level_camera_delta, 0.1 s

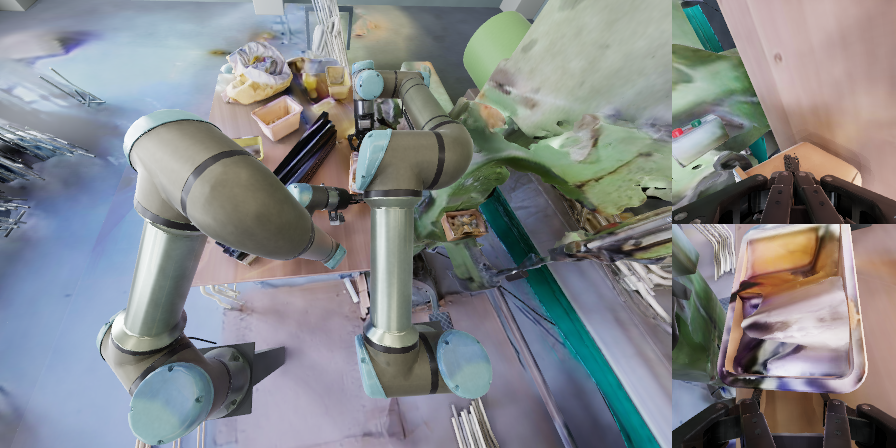R 157 691 669, 14 89 -44, -99 17 3, 50. L 135 696 456, 72 59 37, -69 67 27, 0. Camera 772, 4 89 45, 100 -5 0

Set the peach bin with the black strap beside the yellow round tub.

R500486499500500500499 L500485501
